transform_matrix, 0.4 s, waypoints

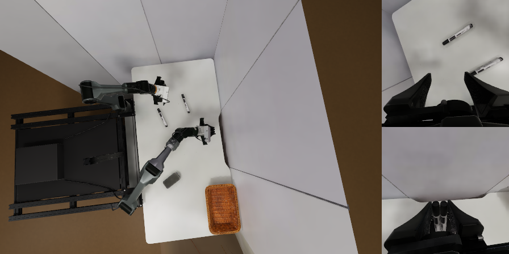R 546 64 130, 83 0 -55, -1 -100 -1, 32. L 272 342 163, 33 16 -93, -26 -93 -25, 77. Camera 392 -58 1320, 2 14 -99, 99 -13 0
right matrix: 0.552 -0.010 0.834 0.546 -0.011 -1.000 -0.004 0.064 0.834 -0.007 -0.552 0.130; gripper: 0.032
left matrix: 0.906 -0.264 0.331 0.272 -0.329 -0.931 0.159 0.342 0.266 -0.253 -0.930 0.163; gripper: 0.077

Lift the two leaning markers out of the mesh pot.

right matrix: 0.548 0.189 0.815 0.542 0.098 -0.982 0.161 0.068 0.831 -0.008 -0.556 0.207; gripper: 0.000
left matrix: 0.535 -0.838 0.104 0.366 -0.845 -0.532 0.061 0.272 0.005 -0.121 -0.993 0.104; gripper: 0.040
